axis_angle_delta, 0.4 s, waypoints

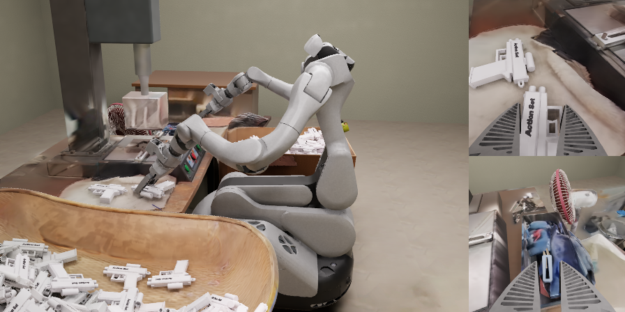R 582 -532 134, 74 -19 -65, -26 -97 -1, 35. L 655 96 30, 61 -24 -76, -37 -93 0, 73. Camera 68 1716 777, 13 -93 -34, -99 -14 0

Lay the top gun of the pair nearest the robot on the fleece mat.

right position: 0.0 0.0 0.0; gripper: 3.6
left position: 0.5 -0.2 -0.5; rotation: -0.66 -0.53 -0.53 0.6; gripper: 9.0
